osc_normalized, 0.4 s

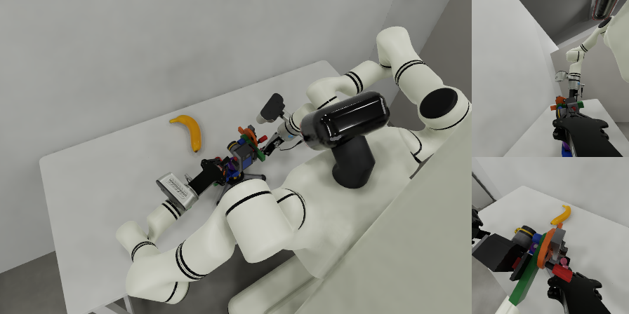R 327 -39 134, 34 27 -90, 53 -85 -5, 9. L 290 117 239, 31 -95 1, -92 -30 -26, 0. Camera -176 348 1035, 48 -27 -83, -49 -87 0

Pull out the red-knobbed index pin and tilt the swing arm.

[-0.012, 0.018, -0.002, 0.008, 0.000, -0.170, 1.00, 0.000, 0.000, 0.000, 0.000, 0.000, 0.000, 1.00]
